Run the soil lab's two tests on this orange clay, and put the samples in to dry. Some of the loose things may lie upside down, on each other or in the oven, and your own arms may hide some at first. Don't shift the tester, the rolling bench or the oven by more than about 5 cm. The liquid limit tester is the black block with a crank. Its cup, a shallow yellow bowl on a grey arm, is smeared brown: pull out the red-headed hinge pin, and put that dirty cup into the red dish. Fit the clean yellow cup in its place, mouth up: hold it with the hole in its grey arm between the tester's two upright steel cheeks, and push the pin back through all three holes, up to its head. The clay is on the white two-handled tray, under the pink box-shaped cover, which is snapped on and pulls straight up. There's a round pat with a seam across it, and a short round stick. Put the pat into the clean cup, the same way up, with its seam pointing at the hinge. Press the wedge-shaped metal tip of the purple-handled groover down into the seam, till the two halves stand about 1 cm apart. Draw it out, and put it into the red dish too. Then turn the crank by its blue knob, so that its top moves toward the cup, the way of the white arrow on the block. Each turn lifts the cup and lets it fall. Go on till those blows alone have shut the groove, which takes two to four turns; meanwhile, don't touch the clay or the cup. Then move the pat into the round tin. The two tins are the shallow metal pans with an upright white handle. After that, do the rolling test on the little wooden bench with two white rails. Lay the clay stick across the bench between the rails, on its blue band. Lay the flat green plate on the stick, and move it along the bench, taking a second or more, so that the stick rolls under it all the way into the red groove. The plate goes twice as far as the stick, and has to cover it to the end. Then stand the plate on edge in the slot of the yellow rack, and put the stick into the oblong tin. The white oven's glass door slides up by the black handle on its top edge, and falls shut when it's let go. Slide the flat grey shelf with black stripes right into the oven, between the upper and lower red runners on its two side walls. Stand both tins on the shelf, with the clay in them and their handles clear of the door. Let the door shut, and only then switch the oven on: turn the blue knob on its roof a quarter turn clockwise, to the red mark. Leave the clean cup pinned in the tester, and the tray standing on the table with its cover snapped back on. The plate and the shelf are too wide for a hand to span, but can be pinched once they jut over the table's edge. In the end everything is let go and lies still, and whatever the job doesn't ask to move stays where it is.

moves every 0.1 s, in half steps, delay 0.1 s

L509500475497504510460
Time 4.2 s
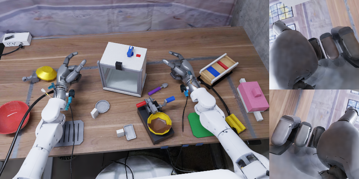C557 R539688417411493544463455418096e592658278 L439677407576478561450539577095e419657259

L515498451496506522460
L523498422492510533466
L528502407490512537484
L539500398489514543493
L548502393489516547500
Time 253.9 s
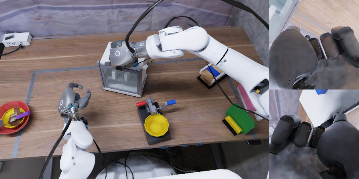C557 R485661386493585553597517485041e597615318 L447679368537558573411501545022e435665224

hold
hold
hold
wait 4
R502480486
R503460474
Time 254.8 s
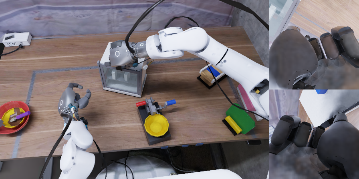C557 R485661386493585553597517485041e597615318 L447679368537558573411501545022e435665224

R509436475496500502492
R518422486492502501492
R536428536479502504500
R548444578469502507500
R557460605467508504500
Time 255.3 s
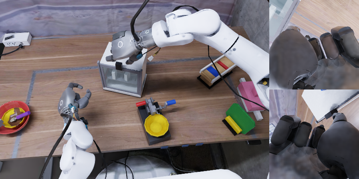C557 R489648384491590542597517484036e597607320 L447679368537558573411501545022e435665224

R550470594467506504500
R534490572475504503500
R526506559484504502500
R513508532492502501500
R507500513
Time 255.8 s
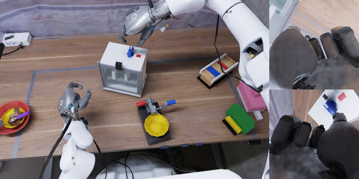C557 R498646402488597522596516478036e581594329 L447679368537558573411501545022e435665224

R500496502
hold
hold
R498514502
R495530506
R493550509
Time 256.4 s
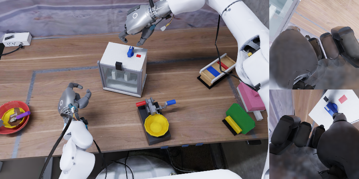C557 R498647403488597522596517478036e578593330 L447679368537558573411501545022e435665224

R493560509
R493558509
R493552507
R493542507
R495534506
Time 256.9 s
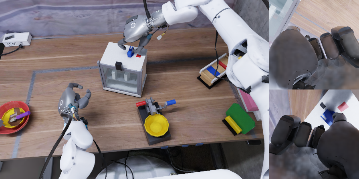C557 R496659405488597521596517478036e573595330 L447679368537558573411501545023e435665224

R500520504500500498465
R500506502500500498465
R500500500500502500491
R500500500500502500491
R500500500500500500491e500490502
